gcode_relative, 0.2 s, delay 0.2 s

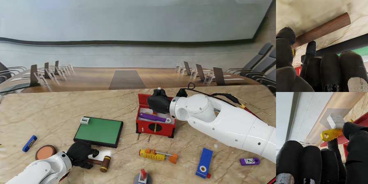R 594 -86 214, 76 -20 -62, -24 -97 1, 22, tips 9 -130 187, 11 -162 187, -3 -130 114, 11 -124 105, 25 -126 96. L 411 218 11, -9 -37 -93, 97 -25 0, 33, tips -19 135 203, -16 167 190, -25 138 99, -4 131 97, 12 130 94. Camera 33 23 810, 70 -2 -71, -5 -100 -2

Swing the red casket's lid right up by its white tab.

T1 G91 G1 X4.3 Y-1.9 Z-12.3 A-1.2 B-4.6 C-0.1 S24.1
T2 G91 G1 X0.0 Y0.0 Z0.0 A0.0 B0.0 C0.0 S36.4
